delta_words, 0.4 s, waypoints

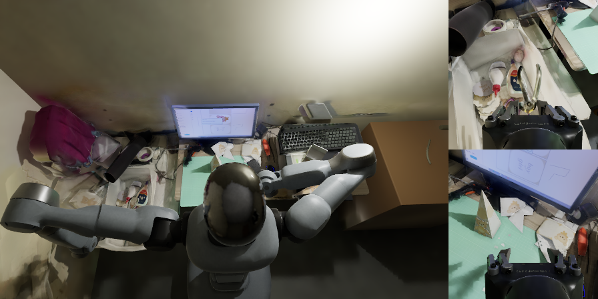R 107 1167 526, -19 77 60, 87 -15 47, 67. L -484 1212 295, 19 80 56, 95 -1 -30, 33. Camera 1406, 0 88 47, 100 0 0

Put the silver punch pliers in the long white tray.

R right 70 down 52 away 60 tipaway 2 cw 27 tipright 1 open 1 L left 72 down 67 near 47 ccw 14 close 15
